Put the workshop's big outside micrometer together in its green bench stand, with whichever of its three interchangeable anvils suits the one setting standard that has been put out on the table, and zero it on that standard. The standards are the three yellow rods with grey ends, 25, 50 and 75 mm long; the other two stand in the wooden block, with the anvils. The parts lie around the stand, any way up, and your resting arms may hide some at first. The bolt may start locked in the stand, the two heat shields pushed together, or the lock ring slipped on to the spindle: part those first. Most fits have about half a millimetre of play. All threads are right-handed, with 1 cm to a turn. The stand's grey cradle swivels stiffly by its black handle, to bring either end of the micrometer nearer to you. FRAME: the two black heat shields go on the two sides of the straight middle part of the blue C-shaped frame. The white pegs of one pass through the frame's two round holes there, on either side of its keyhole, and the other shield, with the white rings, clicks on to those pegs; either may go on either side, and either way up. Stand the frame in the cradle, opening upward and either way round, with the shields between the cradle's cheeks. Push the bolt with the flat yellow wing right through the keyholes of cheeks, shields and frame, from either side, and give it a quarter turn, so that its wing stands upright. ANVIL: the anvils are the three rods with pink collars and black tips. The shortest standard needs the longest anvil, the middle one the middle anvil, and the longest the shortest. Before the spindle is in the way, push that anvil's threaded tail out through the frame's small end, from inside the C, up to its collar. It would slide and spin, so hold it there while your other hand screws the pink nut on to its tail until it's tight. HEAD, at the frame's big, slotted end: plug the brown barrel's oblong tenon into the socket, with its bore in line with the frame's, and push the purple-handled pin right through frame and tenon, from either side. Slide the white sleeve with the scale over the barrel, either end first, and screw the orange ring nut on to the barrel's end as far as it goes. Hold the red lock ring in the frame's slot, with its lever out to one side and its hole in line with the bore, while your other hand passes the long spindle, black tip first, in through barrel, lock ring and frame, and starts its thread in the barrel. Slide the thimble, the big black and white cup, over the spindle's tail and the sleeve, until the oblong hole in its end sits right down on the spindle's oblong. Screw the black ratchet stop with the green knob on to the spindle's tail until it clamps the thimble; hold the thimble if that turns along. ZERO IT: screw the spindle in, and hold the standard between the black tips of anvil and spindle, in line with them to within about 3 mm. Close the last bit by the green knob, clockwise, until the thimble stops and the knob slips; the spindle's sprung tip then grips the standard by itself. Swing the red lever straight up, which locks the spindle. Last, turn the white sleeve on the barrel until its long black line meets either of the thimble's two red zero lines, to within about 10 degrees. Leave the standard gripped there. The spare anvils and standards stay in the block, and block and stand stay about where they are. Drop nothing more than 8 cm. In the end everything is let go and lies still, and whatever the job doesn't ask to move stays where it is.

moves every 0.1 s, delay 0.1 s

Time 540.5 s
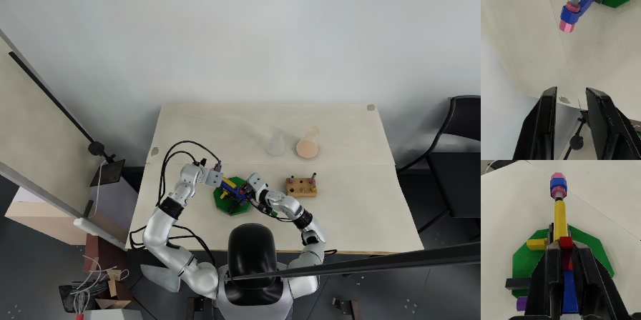C558 R495727369429542556564505577008e558720318 L458700373496585552467548419023e437676309

R500499500
hold
R500499500500500500517
R500499500500500500517
R502500501501501499512
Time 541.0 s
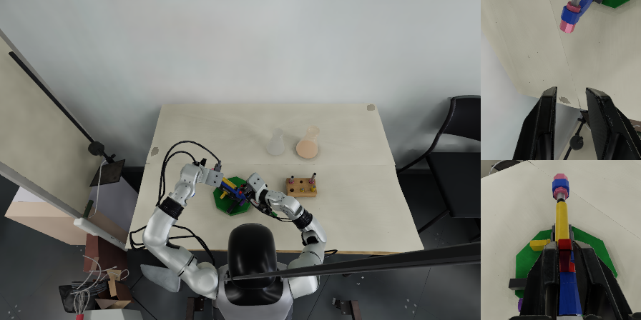C558 R494726369427542555562507578017e558720318 L458700373496585552467548419023e437676309

R503501502
R503501502
R503501502
R502501501
R506498498
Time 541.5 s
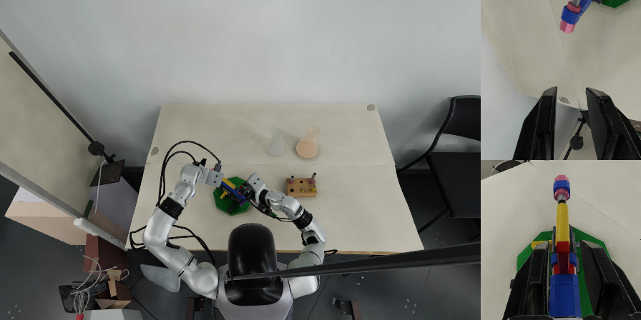C558 R494726369427541555562507578024e558720318 L458700373496585552467548419023e437676309

R509496494
R509495492
R506496492
R505496493
